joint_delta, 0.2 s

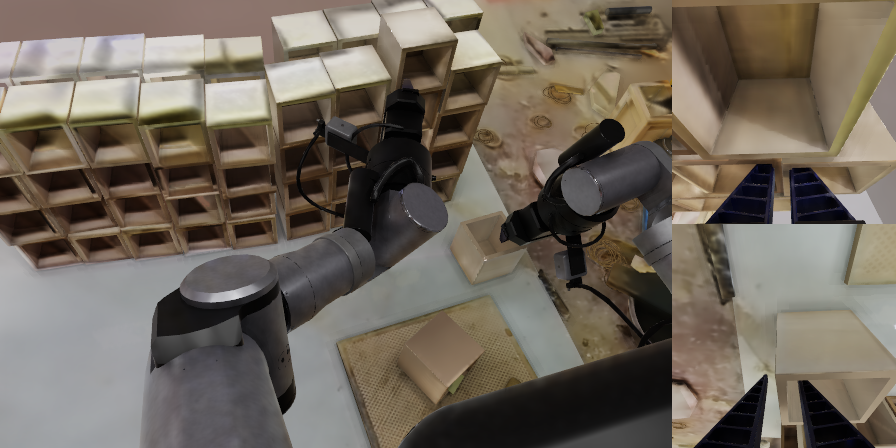R joints -23 -24 2 -89 -23 81 97, 437 -294 71, 26 1 -97, -3 100 0, 32. L joints -66 15 -73 -61 131 -44 64, 613 -114 311, 93 -36 0, 0 0 100, 14. Camera 51 188 806, 55 -20 -81, -29 -96 4

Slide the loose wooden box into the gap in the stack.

R498504503514503488497468 L500500500500500500500486
